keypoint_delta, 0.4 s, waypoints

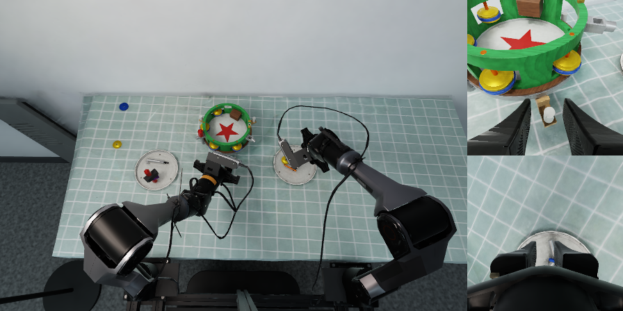R 255 781 340, 17 94 31, 43 21 -88, 22. L -29 777 312, 32 57 76, 92 0 -39, 33. Camera 851, 0 92 39, 100 0 0

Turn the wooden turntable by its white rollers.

R489515507522506478529491491 L500500500496500502504500498
